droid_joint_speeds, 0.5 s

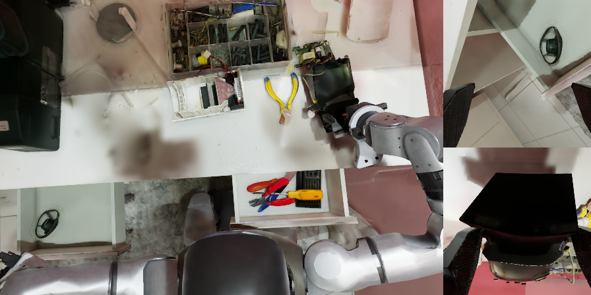R joints -90 -97 68 -7 -52 -69 24, 276 -232 73, 41 9 -91, -21 98 0, 69. L joints 6 115 -127 35 -54 -79 36, 20 487 48, 51 37 -78, -61 -49 -63, 81. Camera 151 -6 703, 11 5 -99, -6 -100 -5

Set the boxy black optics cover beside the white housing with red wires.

[-0.20, -0.16, -0.17, -0.34, 0.15, -0.15, -0.05, 0.65, 0.00, 0.00, 0.00, 0.00, 0.00, 0.00, 0.00, 0.00]
